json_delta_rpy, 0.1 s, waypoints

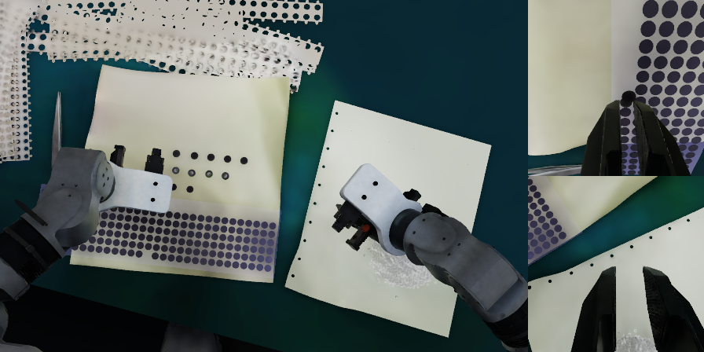R 252 -110 86, 41 50 -77, 77 -64 -1, 18. L 265 199 30, -1 0 -100, -99 11 1, 8. Camera 149 -1 864, 17 0 -98, 0 -100 0

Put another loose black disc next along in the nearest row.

{"right": {"position": {"x": -1.0, "y": -0.3, "z": -0.2}, "rotation": {"roll": 0.0, "pitch": 0.2, "yaw": 0.4}, "grip": 0.23}, "left": {"position": {"x": 5.5, "y": -36.3, "z": 3.7}, "rotation": {"roll": -0.1, "pitch": -0.2, "yaw": 0.9}, "grip": 0.02}}
